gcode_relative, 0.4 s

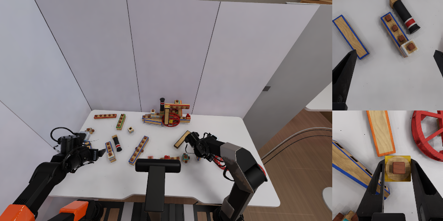R 294 -273 66, 41 -45 -79, -71 -71 4, 30. L 225 327 175, 69 -1 -72, -3 -100 -1, 97. Camera -100 -13 808, 70 -1 -72, 3 -100 4

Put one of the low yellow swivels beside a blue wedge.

T1 G91 G1 X-40.3 Y-7.2 Z-20.2 A-2.6 B-4.0 C-0.9 S0.0
